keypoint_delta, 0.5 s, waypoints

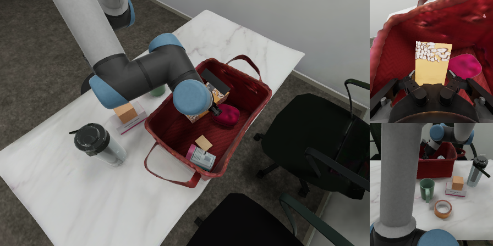R 76 523 360, 23 81 54, 74 22 -64, 85. Camera 603, -1 89 45, 100 1 0

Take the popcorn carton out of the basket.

R486512490523489513529481503
